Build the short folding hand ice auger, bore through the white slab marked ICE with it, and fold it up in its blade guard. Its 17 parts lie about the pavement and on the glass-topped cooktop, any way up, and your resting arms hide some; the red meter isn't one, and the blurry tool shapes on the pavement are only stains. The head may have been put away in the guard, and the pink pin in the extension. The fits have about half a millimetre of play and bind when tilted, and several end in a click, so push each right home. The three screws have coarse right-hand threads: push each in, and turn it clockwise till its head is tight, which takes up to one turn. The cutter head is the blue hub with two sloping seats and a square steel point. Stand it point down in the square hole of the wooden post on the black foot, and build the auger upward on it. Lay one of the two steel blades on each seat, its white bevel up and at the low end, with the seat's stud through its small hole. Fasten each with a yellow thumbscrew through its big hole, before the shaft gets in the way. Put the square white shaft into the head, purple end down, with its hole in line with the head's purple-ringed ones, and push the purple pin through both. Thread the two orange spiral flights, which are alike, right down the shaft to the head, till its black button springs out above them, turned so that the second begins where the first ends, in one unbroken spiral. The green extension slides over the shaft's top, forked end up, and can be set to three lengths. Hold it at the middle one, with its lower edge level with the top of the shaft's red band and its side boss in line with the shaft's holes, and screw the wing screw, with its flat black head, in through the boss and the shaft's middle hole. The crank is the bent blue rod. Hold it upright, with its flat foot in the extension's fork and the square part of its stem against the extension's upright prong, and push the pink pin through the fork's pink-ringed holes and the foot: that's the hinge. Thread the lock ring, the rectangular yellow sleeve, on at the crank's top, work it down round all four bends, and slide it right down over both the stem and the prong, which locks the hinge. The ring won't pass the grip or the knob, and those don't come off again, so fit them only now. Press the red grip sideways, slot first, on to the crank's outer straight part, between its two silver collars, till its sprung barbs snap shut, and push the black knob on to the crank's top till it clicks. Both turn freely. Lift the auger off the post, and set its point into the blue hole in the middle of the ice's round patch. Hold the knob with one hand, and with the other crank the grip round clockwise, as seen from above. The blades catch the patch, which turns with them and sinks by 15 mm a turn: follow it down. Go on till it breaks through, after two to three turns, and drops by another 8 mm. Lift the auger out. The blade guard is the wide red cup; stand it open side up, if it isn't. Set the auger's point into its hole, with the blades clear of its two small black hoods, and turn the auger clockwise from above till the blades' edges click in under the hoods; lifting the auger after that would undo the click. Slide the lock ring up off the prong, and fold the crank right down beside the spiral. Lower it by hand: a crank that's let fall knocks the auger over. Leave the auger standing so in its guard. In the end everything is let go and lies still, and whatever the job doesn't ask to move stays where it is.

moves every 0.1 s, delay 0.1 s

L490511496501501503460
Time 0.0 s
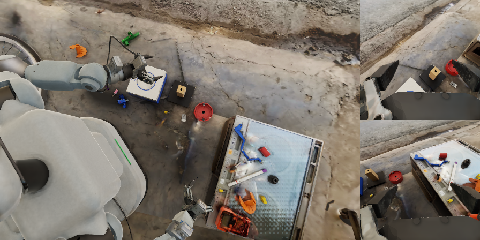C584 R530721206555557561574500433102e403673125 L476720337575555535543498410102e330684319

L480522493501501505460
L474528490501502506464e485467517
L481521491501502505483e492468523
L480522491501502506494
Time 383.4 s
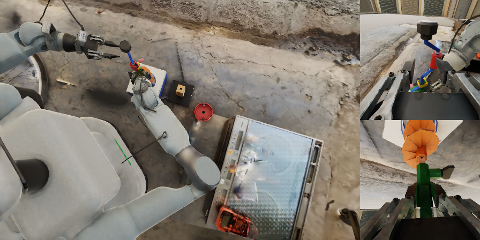C584 R448742341478573565406501466026e518669221 L440690340598518490491493401041e301646292

R500474505e509473508
R499475505
R498476504
R498475504
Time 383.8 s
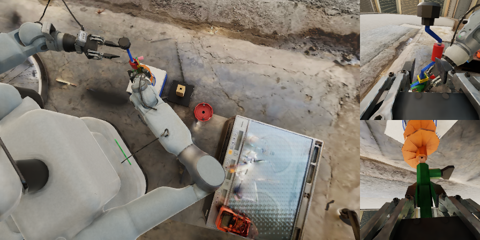C584 R448735341478573565406501467026e521662223 L440690340598518490491493401041e301646292

R499473505e506476506
R501474505e506472507
R501475505
R499476504
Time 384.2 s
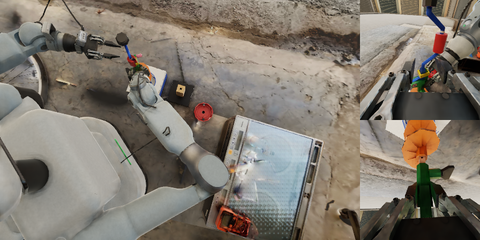C584 R449728341478573565406501467026e522655224 L440690340598518490491493401041e301646292

R498475504
R500474505e504475505
R523477494502496500490e514464484
R545481482502492499490
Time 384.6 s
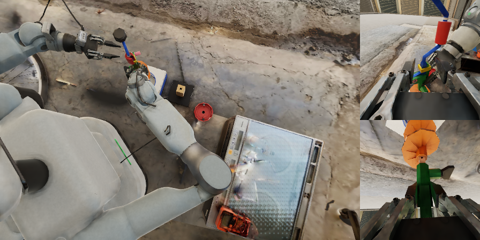C584 R448721340475572565407500464026e524648222 L440690340598518490491493401041e301646292

R563488476501493499490
R561489476502493499490
R556491476502493500490
R557494476502492500490e506476463
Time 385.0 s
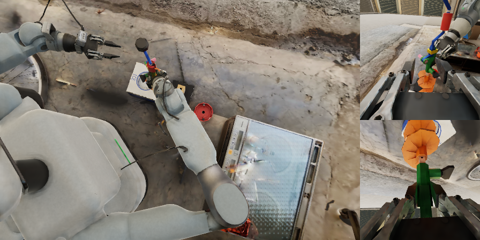C584 R470718329468572561412500453026e531636206 L440690340598518490491493401041e301646292

R559497476502492500490e503481467
R561499476501493499490
R560502476501493499490
R559503477502493500490
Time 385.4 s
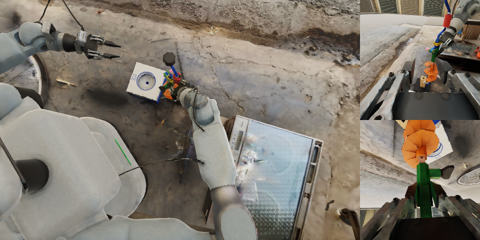C584 R491720318459572556419500441026e533630193 L440690340598518490491493401041e301646292

R560506476501493500490
R561508476501493499490
R559511477501494499490e500513496
R559514476501494500490e500518500
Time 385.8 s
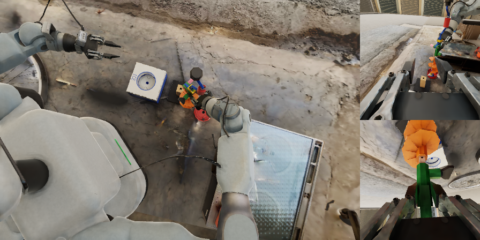C584 R513724306452572550428501431026e533630189 L440690340598518490491493401041e301646292

R552516480502495501490
R547518485502496500490
R529523492501497500490
R517527497
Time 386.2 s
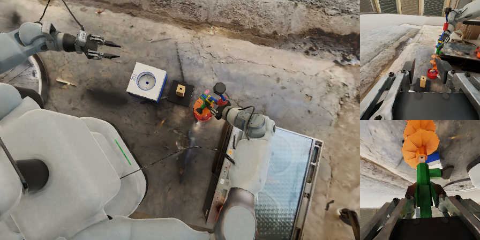C584 R531733297448571547434501425026e533638192 L440690340598518490491493401041e301646292

R506515500
R502502502
R502495504
R501494504
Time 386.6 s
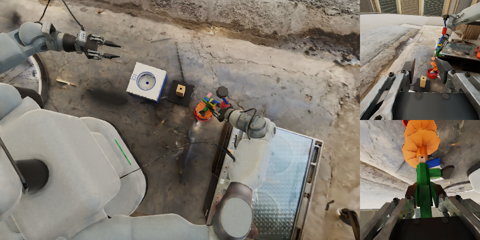C584 R534740296448572546434500425026e532642195 L440690340598518490491493401041e301646292

R500494504
R500494504
R500494504
R500494504
R500494504
R500494504
R500495503
R500496502
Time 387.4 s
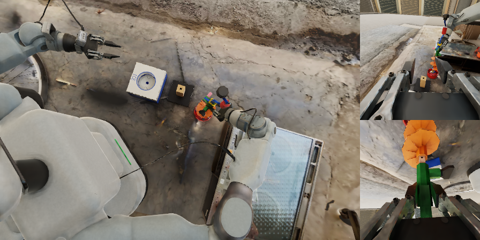C584 R534739297448571546434500425026e532642195 L440690340598518490491493401041e301646292

R500498501
R501498501
R501498501
R501498501
R501498501
R501498501
R501498501
hold
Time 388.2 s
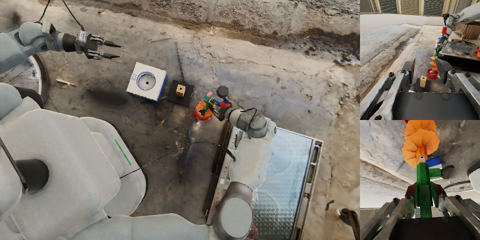C584 R534739297447571547434501425026e532642195 L440690340598518490491493401041e301646292

hold
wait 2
L500502502e500498502
L501508507502499503500e500491509
L502517513503498507500e502481520
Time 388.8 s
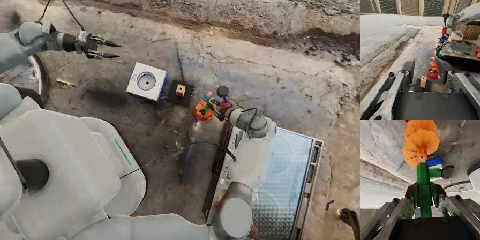C584 R534739297447571547434501425026e532642195 L440690341598519490491494401041e302645294

L503523517505499510500e504472531
L506528519508499512500e509467541
L510532520509500513500e516464548
L516536516509501512500e524466556
